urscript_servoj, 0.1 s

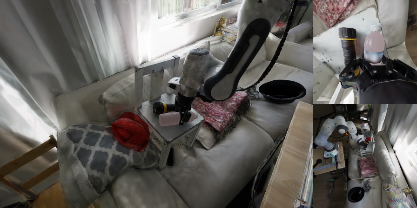R joints -18 46 22 -121 -35 169 -25, 556 121 260, 10 16 -98, -82 57 1, 60. Camera 273 534 843, 53 -50 -69, -73 -68 -7
servoj([-0.3067, 0.8091, 0.3773, -2.1194, -0.6044, 2.9583, -0.4331])
rq_move(76)

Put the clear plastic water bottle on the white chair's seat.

servoj([-0.2825, 0.8256, 0.3584, -2.1028, -0.6115, 2.9784, -0.4208])
rq_move(193)
